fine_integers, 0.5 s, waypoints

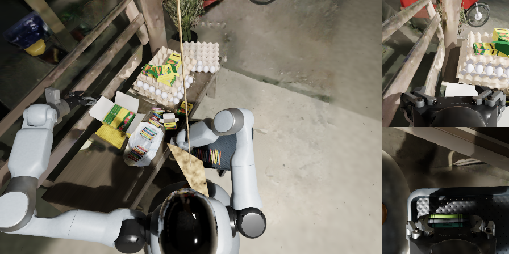R 404 -38 -74, 3 -10 -99, 96 -27 6, 83. L 655 439 321, 74 -33 -58, -40 -92 2, 102. Camera 6 -18 1156, 43 -3 -90, -10 -99 -2
40438,-3756,-7411,24266,18398,-494,8257,65474,43946,32125,25761,-5213,13148,10180

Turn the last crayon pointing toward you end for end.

40340,-3703,-7624,24255,18423,-514,10170,65474,43946,32125,25762,-5213,13148,10180
